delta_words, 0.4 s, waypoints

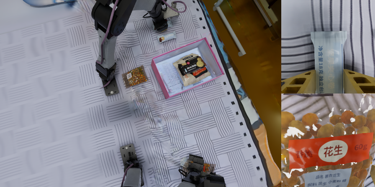R 251 784 -246, 30 95 -7, -19 -1 -98, 94. L 122 790 510, 39 92 11, 28 0 -96, 30. Camera 804, 0 99 16, 100 0 0

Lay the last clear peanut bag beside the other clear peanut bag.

R right 10 down 5 tipaway 1 ccw 1 tipleft 1 close 12 L close 4
